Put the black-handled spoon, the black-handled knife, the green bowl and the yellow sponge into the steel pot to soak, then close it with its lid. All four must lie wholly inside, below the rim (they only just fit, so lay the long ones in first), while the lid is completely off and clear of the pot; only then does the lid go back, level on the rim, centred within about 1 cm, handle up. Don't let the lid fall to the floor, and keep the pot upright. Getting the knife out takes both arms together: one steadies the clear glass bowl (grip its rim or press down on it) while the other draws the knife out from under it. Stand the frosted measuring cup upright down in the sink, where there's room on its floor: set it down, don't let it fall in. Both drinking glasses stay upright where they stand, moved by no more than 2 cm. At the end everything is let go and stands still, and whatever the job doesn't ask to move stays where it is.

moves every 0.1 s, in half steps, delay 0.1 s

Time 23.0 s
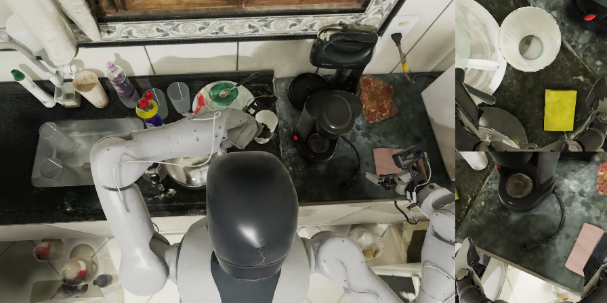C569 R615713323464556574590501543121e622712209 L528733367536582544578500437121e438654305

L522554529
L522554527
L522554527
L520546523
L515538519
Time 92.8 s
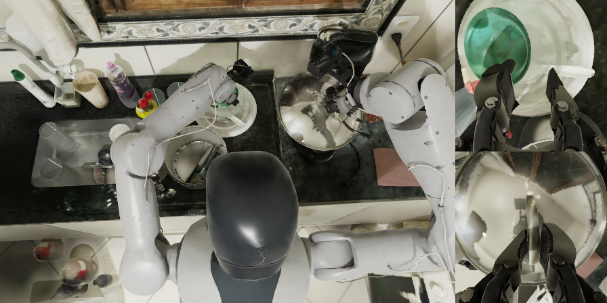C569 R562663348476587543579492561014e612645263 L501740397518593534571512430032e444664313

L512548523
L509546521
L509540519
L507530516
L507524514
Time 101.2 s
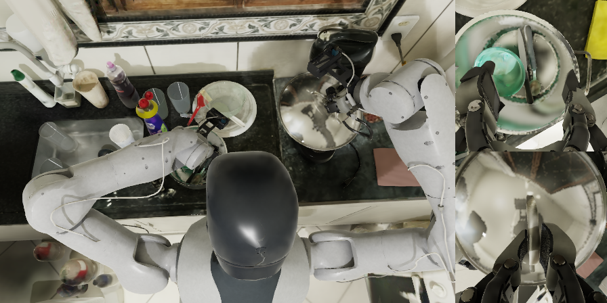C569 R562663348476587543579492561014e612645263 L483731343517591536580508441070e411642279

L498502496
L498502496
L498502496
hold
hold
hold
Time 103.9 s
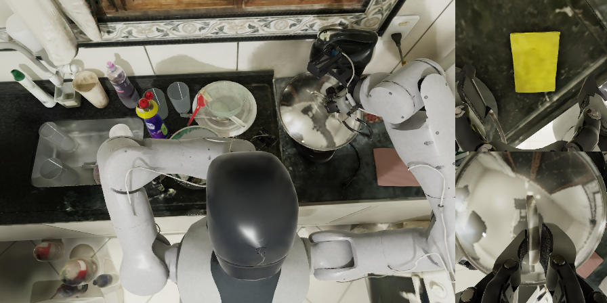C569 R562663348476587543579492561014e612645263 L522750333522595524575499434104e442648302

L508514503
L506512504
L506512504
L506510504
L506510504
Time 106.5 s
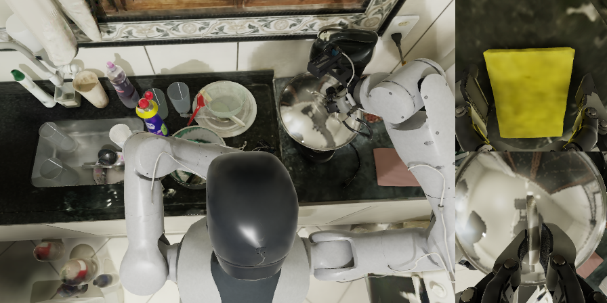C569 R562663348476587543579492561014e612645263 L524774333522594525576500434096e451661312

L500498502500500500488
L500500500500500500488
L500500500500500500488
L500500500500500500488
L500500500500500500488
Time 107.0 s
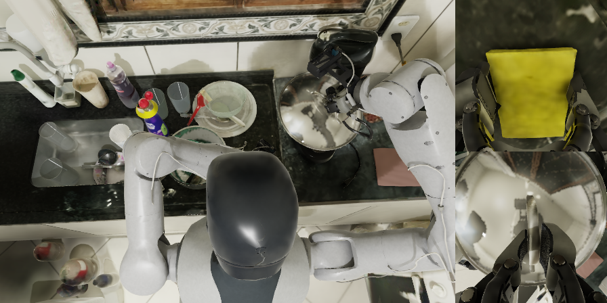C569 R562663348476587543579492561014e612645263 L525774333522594525576500435078e451661312

L500500500500500500488
L500500500500500500494
L500500500500500500494
L500478500500500500494
L500456500500500500504
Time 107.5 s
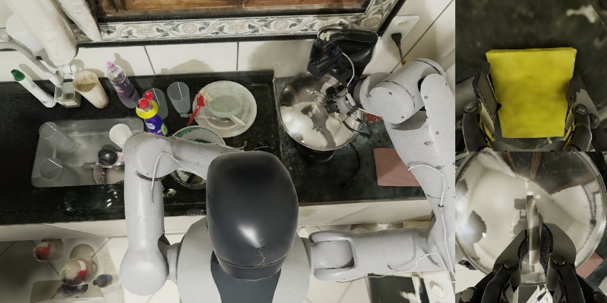C569 R562663348476587543579492561014e612645263 L524773333522594525576500435078e450659310

L500418500
L500394498
L492382503e453446457
L480382503e445450454
L457392509
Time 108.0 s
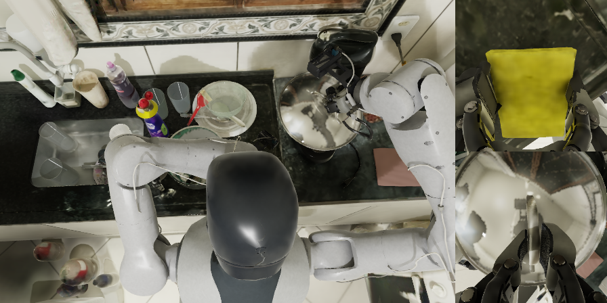C569 R562663348476587543579492561014e612645263 L521746334522594524576499435078e440649301

L441400512
L443428510
L455450509
L474478502
L490492501
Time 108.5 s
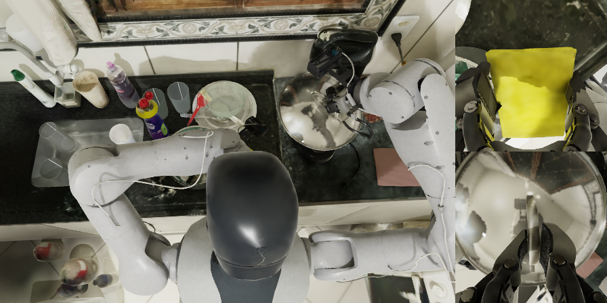C569 R562663348476587543579492561014e612645263 L511732336523594525576499435078e430643293

L498502496
L498502496
hold
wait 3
L480498507500498500500
L461496515500496500500
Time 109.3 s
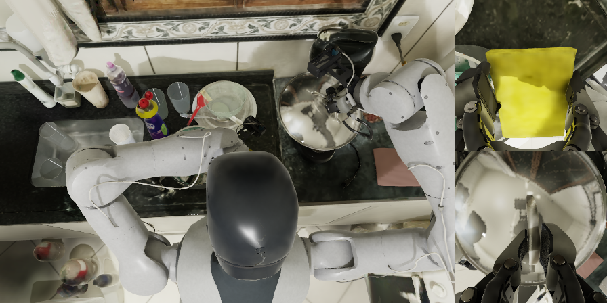C569 R562663348476587543579492561014e612645263 L510732335522594525576500435078e427643292

L445494522500494500500
L441496520500492500500
L439496522500492500500
L439494522500494500500
L439494522500492498500
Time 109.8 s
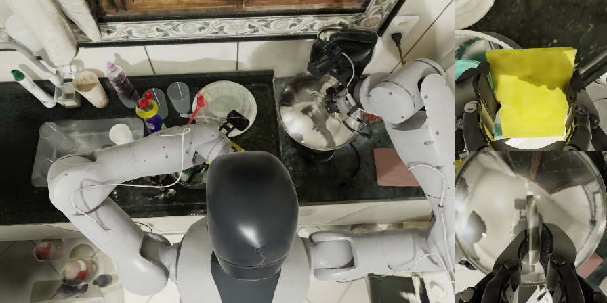C569 R562663348476587543579492561014e612645263 L496731341520594526579500438078e418644288

L439494522500492498500
L439494522500492500500
L439494522502492500500
L440496524502492500500
L439500522500492500500
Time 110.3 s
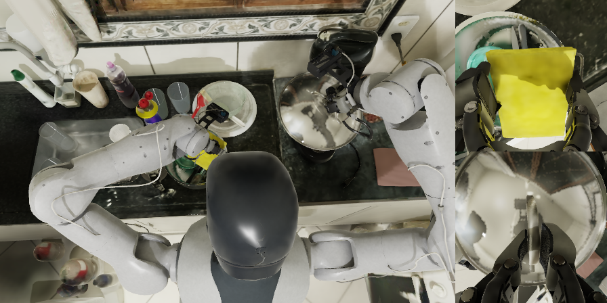C569 R562663348476587543579492561014e612645263 L481730346519594527582500443078e409646283

L443514522500492500500
L447526522500492498500e468526496
L465544514e474528508
L480558507
L492564503
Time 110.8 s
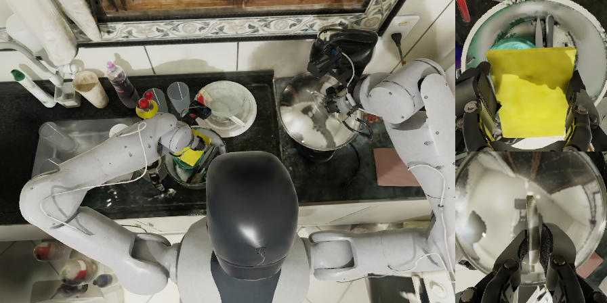C569 R562663348476587543579492561014e612645263 L470738350518594528585500447078e403651282

L498566502
L500564502
L502564502
L502550502
L502538500
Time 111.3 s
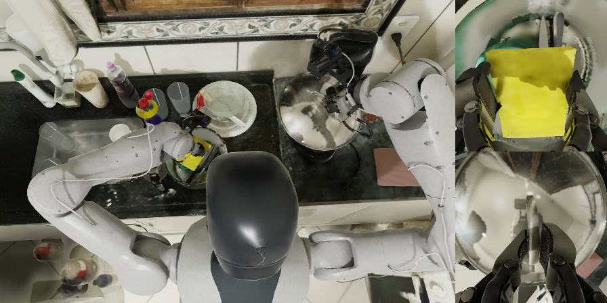C569 R562663348476587543579492561014e612645263 L469753350518594527585499447078e403655288

L502530502
L502532502
L502520502502500500519
L500508504502500500519
L502500506502500500514
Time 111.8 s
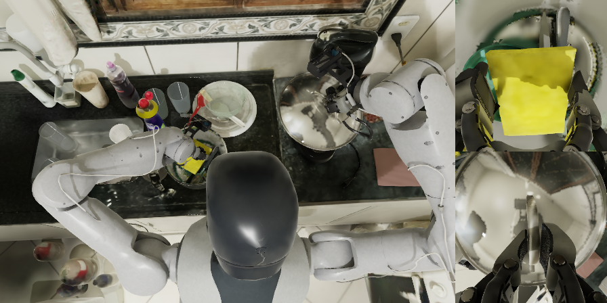C569 R562663348476587543579492561014e612645263 L469758349518595527585499447094e404657290

L502500506
L502500506e494508502
L502500504e494508500
hold
L500476500
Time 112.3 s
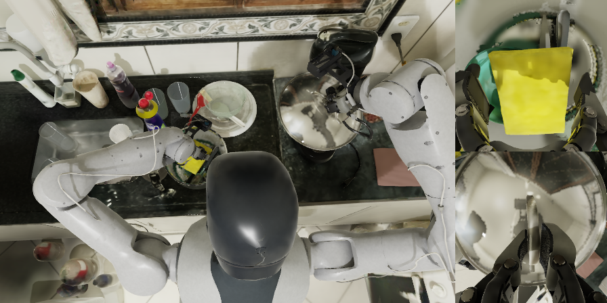C569 R562663348476587543579492561014e612645263 L469758350518594528585500447096e403657289

L500454500
L496416502
L492392501
L468388494506498498500
L441400484506496498500
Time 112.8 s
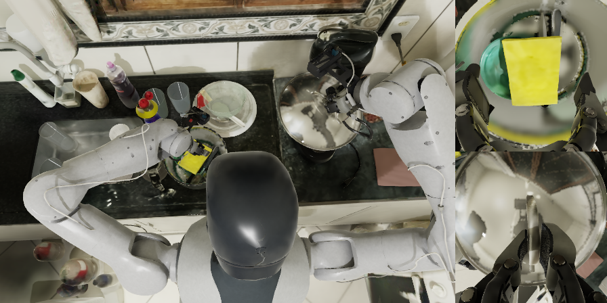C569 R562663348476587543579492561014e612645263 L467739349518594528585499447096e399655280

L420414475506494498500
L416418474506494498500
L416420472506496496500
L414420474508496495500e445562426
L414420474508494495500
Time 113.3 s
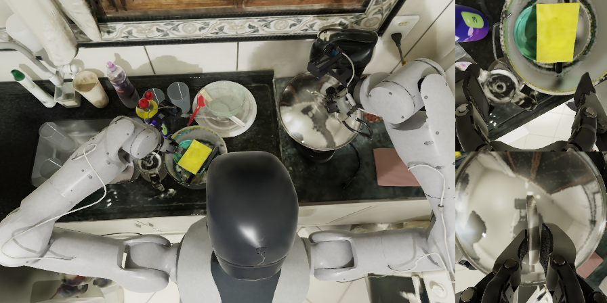C569 R562663348476587543579492561014e612645263 L444717341519593533587500451096e386663259

L414420474506494496500
L414420476506494498500
L416422476508494497500
L435438480506496496500
L451452485506496496500
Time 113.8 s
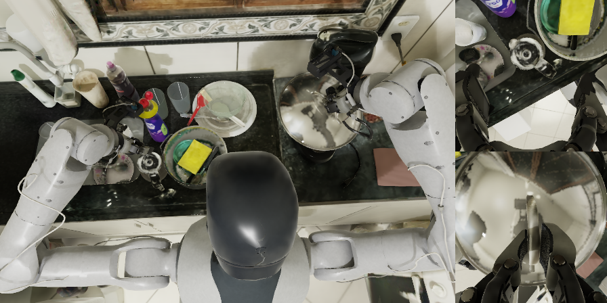C569 R562663348476587543579492561014e612645263 L426701335521591537588499453096e380673249

L469476492
L488490497e505490488
Le504492496
hold
hold
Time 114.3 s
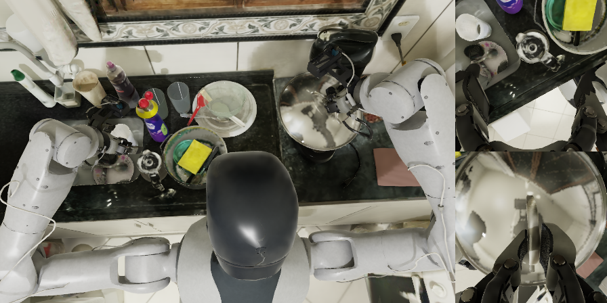C569 R562663348476587543579492561014e611644264 L423698334520590538589499455096e380671244

hold
R490504507500496498490e494498506
R466516526503490490490e480490525
R427536551505480482490e458480553
R382562566504466474490e435476581
R342594567504454472490e417482604
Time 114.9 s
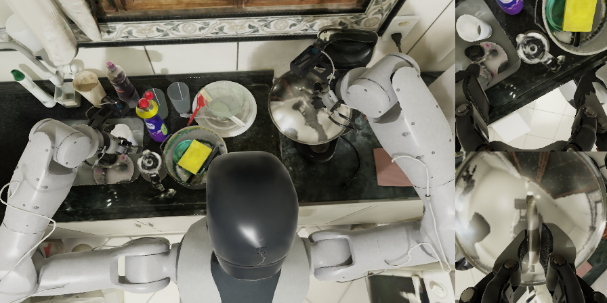C569 R545670359480588544565479573014e602643276 L423698334520590539589499455096e380671244

R303626552500442474490e404498619
R277652521493432478490e392516628
R260670480487426487490e387538630
R263672438482426497490e390556618
R283658403478430503490e397566599
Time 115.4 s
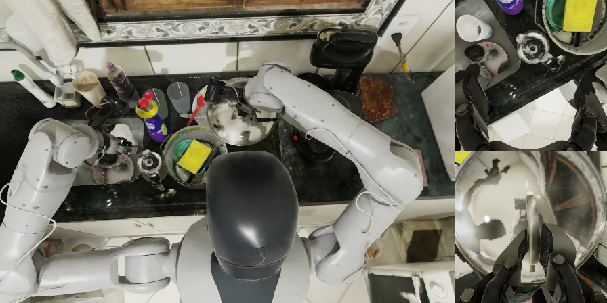C569 R495703360470592526515477596014e582647299 L423698334520590539589499455096e380671244

R320630388476440508490e411566578
R367592395479454509490e434558555
R421554429486472507490e460538531
R468520468494488504490e483516513
R491504493
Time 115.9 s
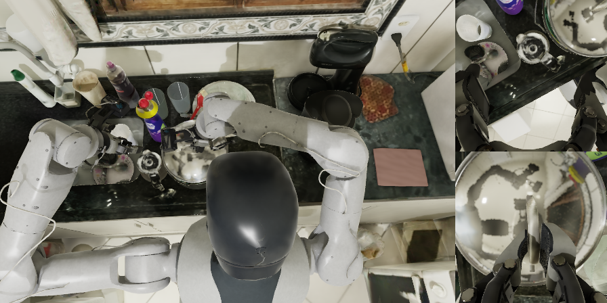C569 R467723341460592502483490598014e566658313 L423698334520590539589499455096e380671244

hold
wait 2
R500510500
R500520500
R502528500
R502530500
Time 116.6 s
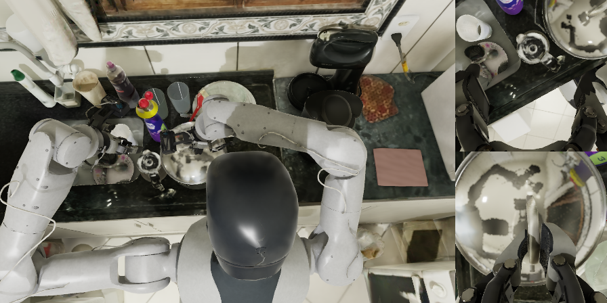C569 R467726340459591502482490598014e566659314 L423698334520590539589499455096e380671244

R502530500
R502530500
R504528502
R504524502
R502520500
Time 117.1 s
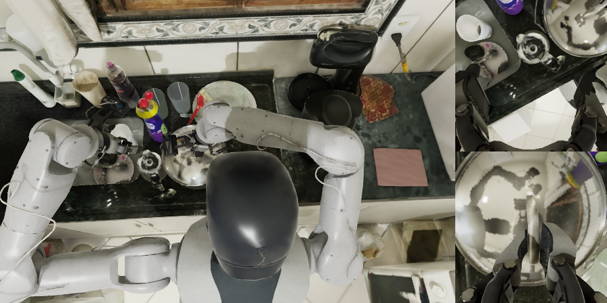C569 R467732340459591502482490598014e566661315 L423698334520590539589499455096e380671244

R502518500
R502512500
R502506502
R502504502500500498527
R502504502500500498527
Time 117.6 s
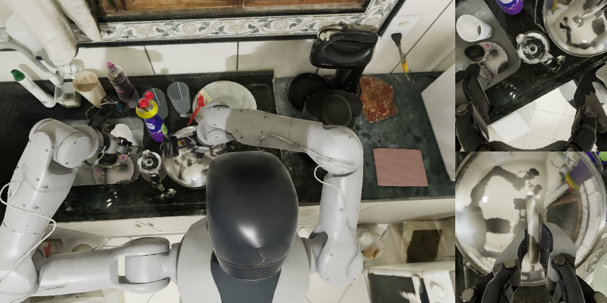C569 R467734340459591502482490598017e566662315 L423698334520590539589499455096e380671244

R502504500500500498522
R502504500500500500505
R502504500
hold
hold
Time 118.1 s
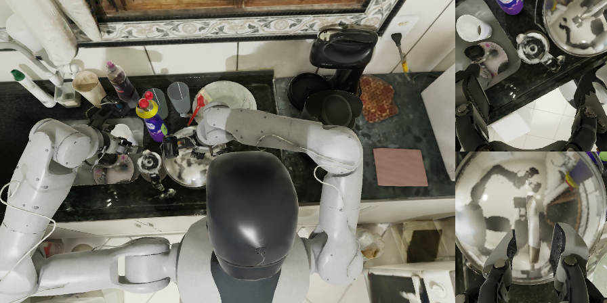C569 R467734340459591502482490598039e566661315 L423698334520590539589499455096e380671244

R502482500
R502464500
R514432505
R531412512
R551406519
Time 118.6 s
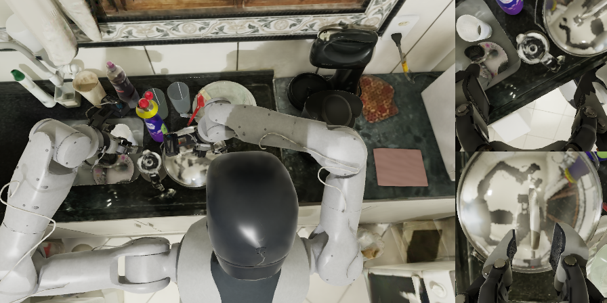C569 R471724341461592501482491598039e569659313 L423698334520590539589499455096e380671244

R565410520
R570418521
R567420517
R551436515
R537450512
